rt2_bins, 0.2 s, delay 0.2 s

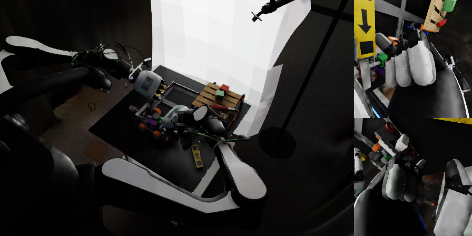R 322 -144 90, -39 -1 -92, -38 -91 17, 39, tips 36 103 71, 37 39 76, 23 74 6, 39 72 -7, 54 70 -19. L 471 77 83, 0 0 -100, 2 -100 0, 24, tips 36 -98 73, 36 -48 76, 19 -74 13, 34 -73 -1, 49 -73 -14. Camera -164 -429 899, 55 34 -77, 53 -85 0

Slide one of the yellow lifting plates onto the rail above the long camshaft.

0 128 128 128 128 128 128 134 128 128 128 128 128 128 128 128 128 128 128 128 128 128 128 125 129 126 128 129 128 255 128 128 128 128 128 128 128 128 128 128 128 128 128 128 128
